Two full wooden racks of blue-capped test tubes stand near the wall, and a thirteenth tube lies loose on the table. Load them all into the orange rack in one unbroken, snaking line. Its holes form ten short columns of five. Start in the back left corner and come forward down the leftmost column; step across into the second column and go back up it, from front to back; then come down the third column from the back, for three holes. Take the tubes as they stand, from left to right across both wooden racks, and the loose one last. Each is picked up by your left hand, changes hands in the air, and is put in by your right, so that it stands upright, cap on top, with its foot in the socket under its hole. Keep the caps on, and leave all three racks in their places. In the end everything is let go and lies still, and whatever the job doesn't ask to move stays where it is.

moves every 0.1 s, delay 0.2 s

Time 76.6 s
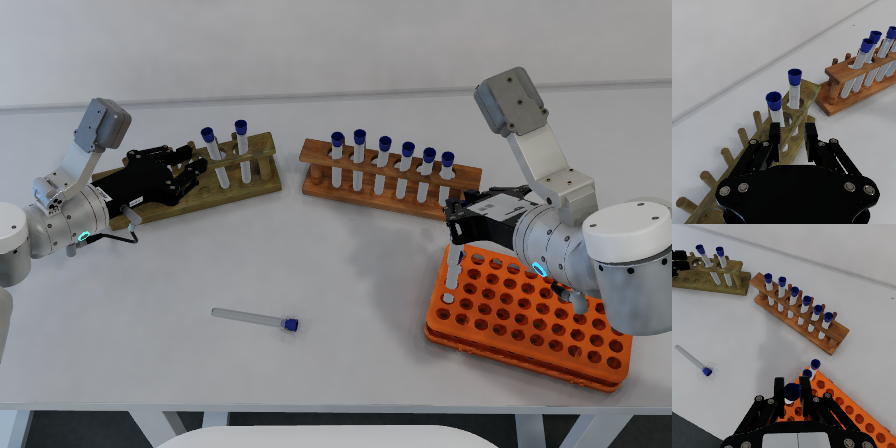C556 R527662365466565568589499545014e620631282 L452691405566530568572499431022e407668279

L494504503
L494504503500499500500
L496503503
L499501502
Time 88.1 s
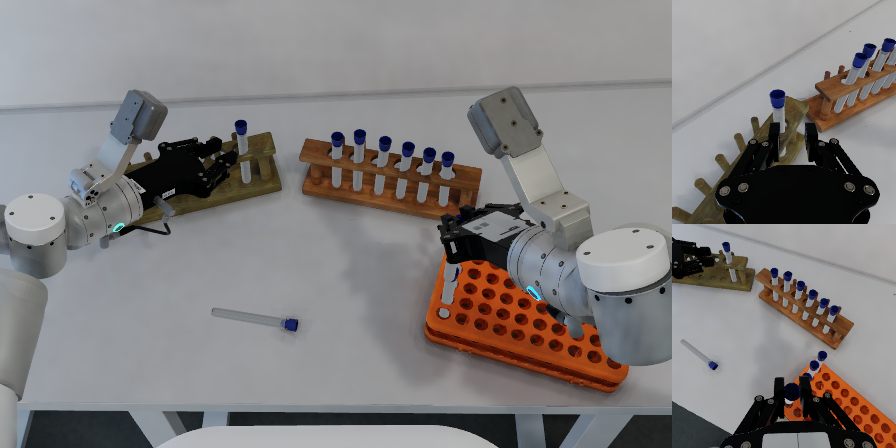C556 R526662360467564569590499544014e621631281 L462691408566530569572499431023e411669282

L495505504
L496504502
L498502501
hold
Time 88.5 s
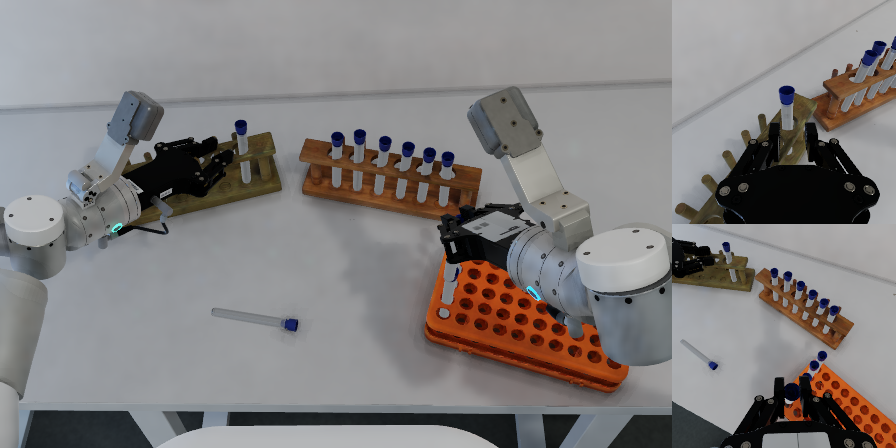C556 R526662360467564569590498544014e621631281 L460692409565530570573499432023e412669283

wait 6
R500506500 L504502505
R500513500 L508504509
R500526499 L512505512
R501535499 L513505514
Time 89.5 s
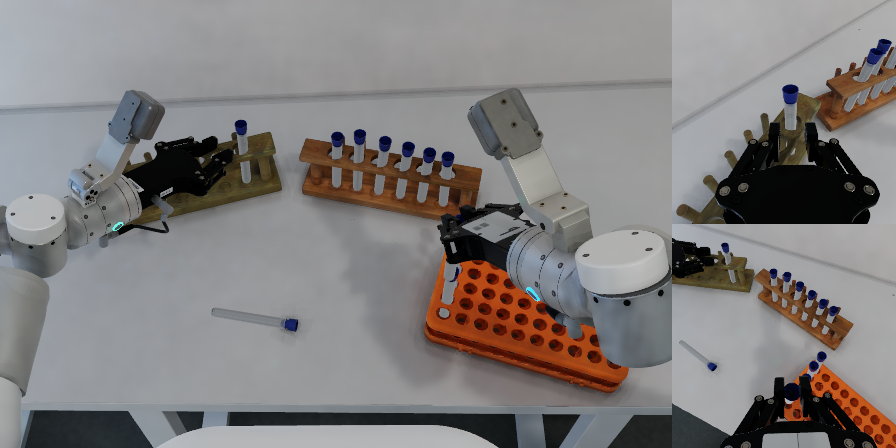C556 R526663360467564570590498544014e621632281 L460693411565530570573500432023e413669284

R502533499 L511504512
R502532499 L509503510
R501532500 L508504510
R501534498 L505502506500499500478
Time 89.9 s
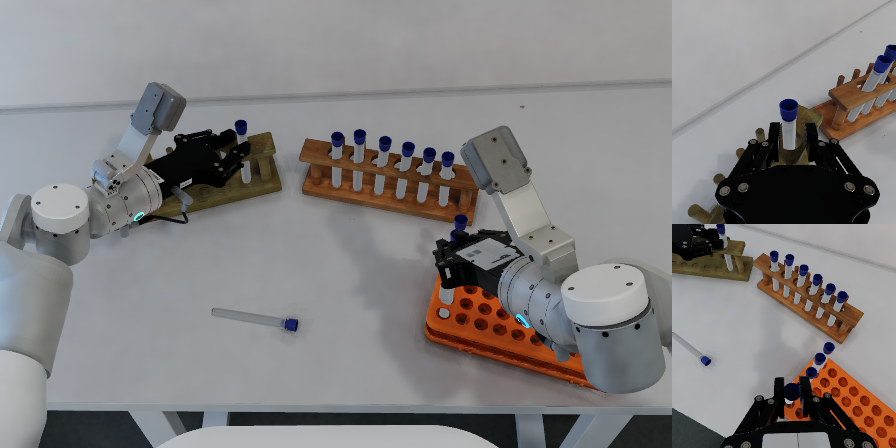C556 R525674360467563570590498544014e621636279 L465695415565530570573499432023e418668289

R501531499 L501500502500499500478
R501527499 L500500500500500500489
R501524499 L499501500500500500489
R501519499 L497495497500500500489
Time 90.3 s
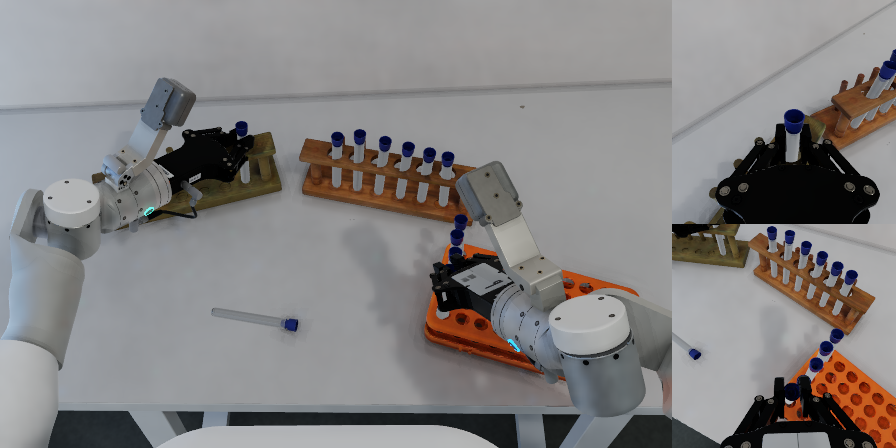C556 R525686360467564570590498544014e620639277 L467696417565529570574500432012e420667291

R501516499e497509497 L495488495
R500509500499500499514e498507498 L497476498
R500504500499500500506 L500468501
L501473502
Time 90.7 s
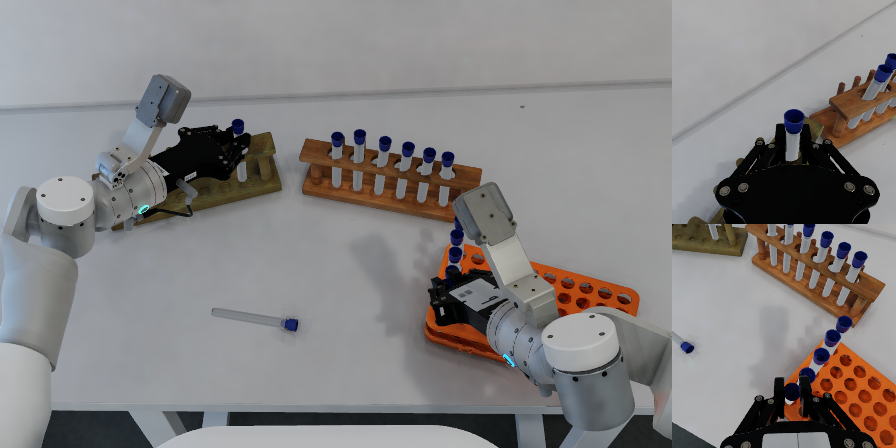C556 R525693360467564569590498544015e619642277 L466693416565530570574499432012e418667290

R502496501 L500471503
R503491501 L500467502
R502490501 L500467503
R499476504501500499506 L502466500
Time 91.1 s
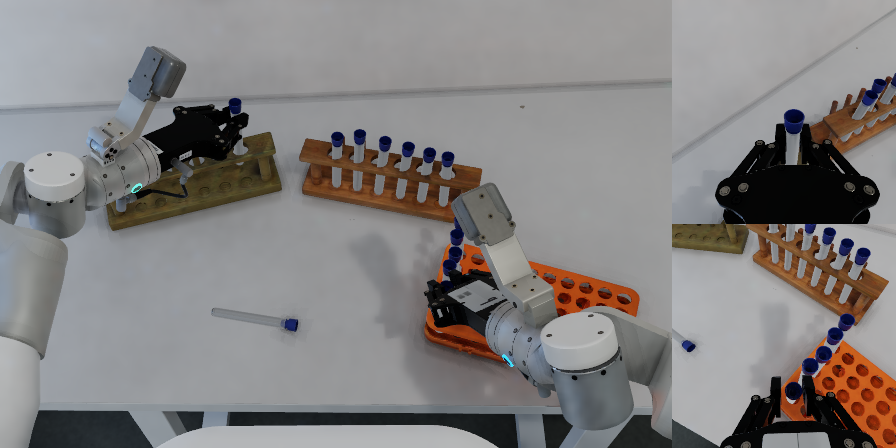C556 R525692359466565569590499545020e619642277 L467682416565530570573499432012e416666290

R497463506500500499506 L505461497501501500490
R491457512 L514468492502503499490
R488462515 L520484486502505499490
R487466517 L523495482501505499490
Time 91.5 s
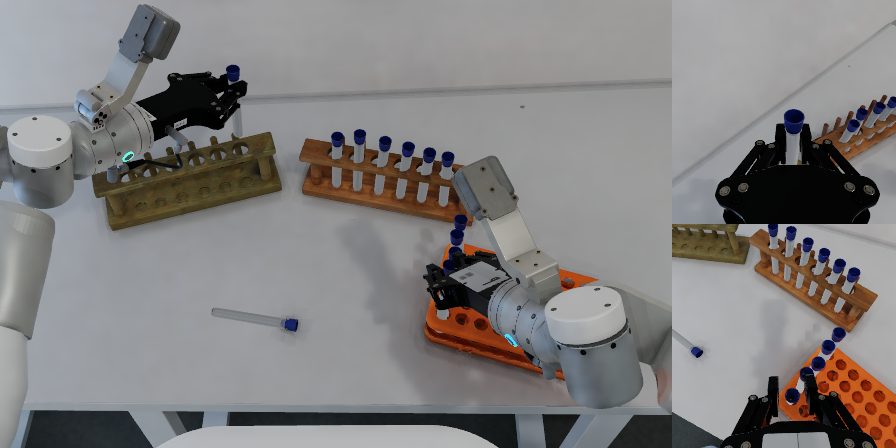C556 R524683360467566568590499544025e619640279 L469668416566529569573499431012e415663291

R493479512 L514498489500503499490
R494479511501500501500e492501510 L516500487500504499490
R491474513e488500514 L524501481500506499490
R488467517 L530501477501507499490
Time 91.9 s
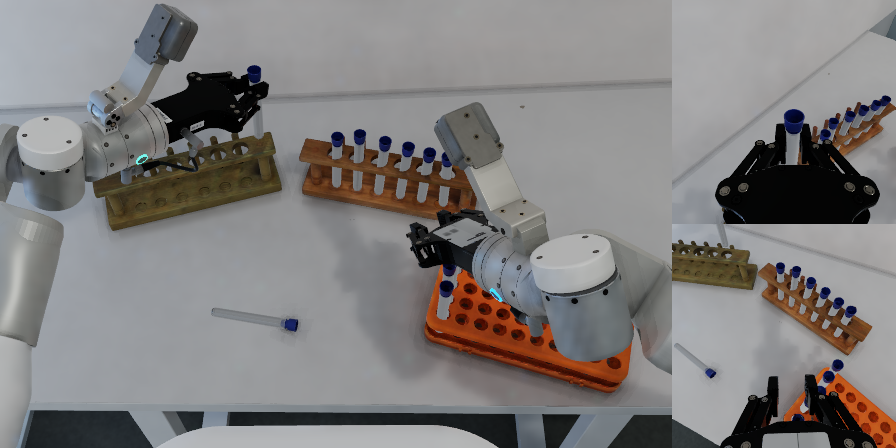C556 R520671365466565568589499545025e615638286 L476665410570527566569499427012e414665290

R493478511 L519501485501504499490
R495481510 L519501485500504499490
R493479511500501501500 L525501481501506499490
R491472514 L531501477501507498490
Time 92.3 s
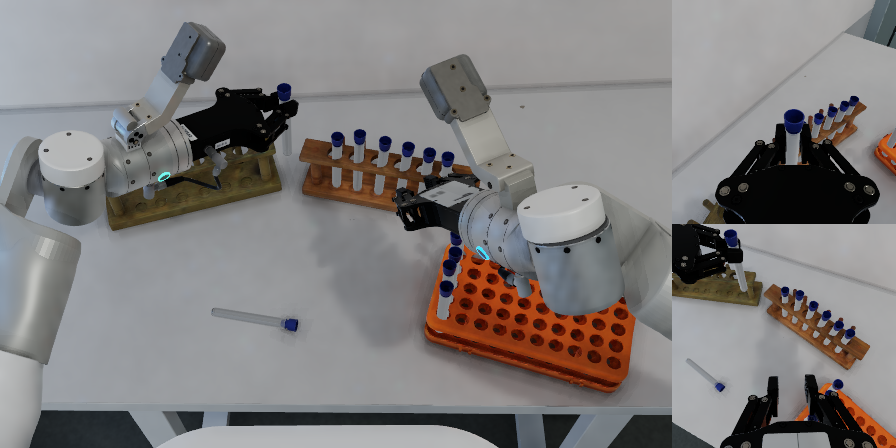C556 R516662369466565568589500545025e610637292 L485665403575526561563499422012e415667288

R495483509 L519501485500504499490
R497489506 L519501485500504499490
R498492505 L525500481501506499490
R498491505 L529501478501507499490
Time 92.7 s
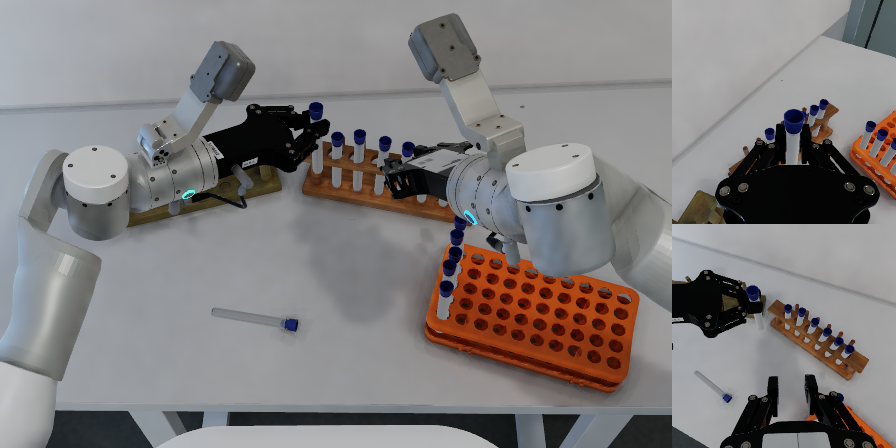C556 R513655373466564569590501544025e607635296 L494665396580524555557499418012e416670286

R499494504 L519500485501504499490
R500497502 L516501488500503499490
R501498502e502492501 L516501488500504499490
R501499502e503491500 L516500488500504499490
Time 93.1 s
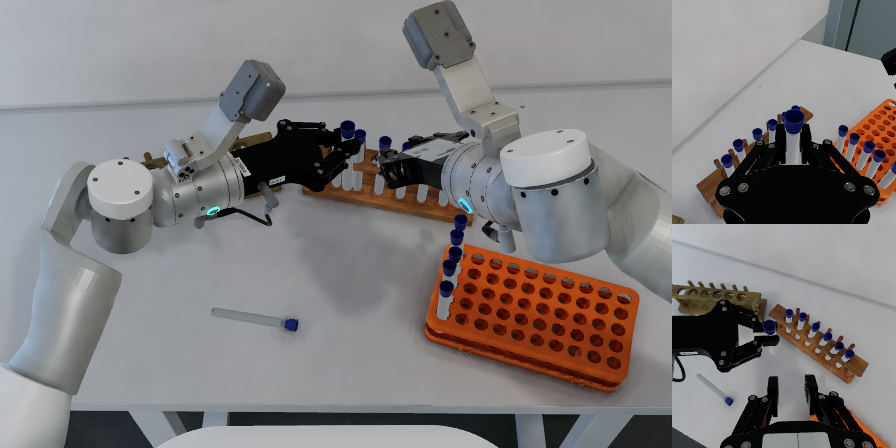C556 R512652374466564569590501544025e605634297 L503665389584523550551499414012e417671285

R502499502 L513500490
R502500501 L511500492501502499490
L508501493
L505501496
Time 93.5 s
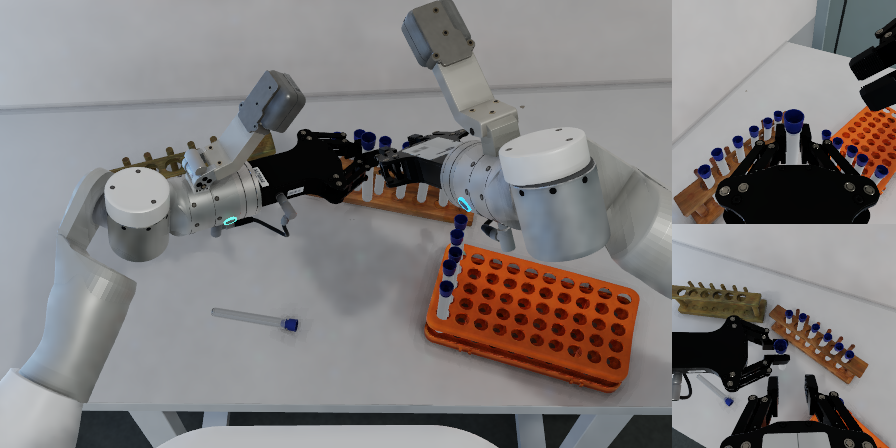C556 R512652374466564569590501544025e606632298 L508665385586521546548499412012e419672284

L505501496500502500490
L506500495
L506500496
L506499495500501500490
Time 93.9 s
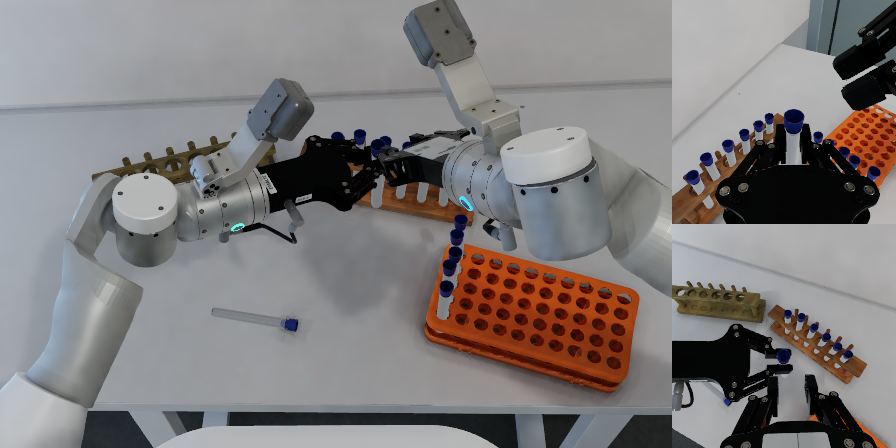C556 R512652374466564569590500544025e606632297 L511665382587521544546499411012e419673284

Re502494500 L504501496
Re502494500 L502501498
hold
hold
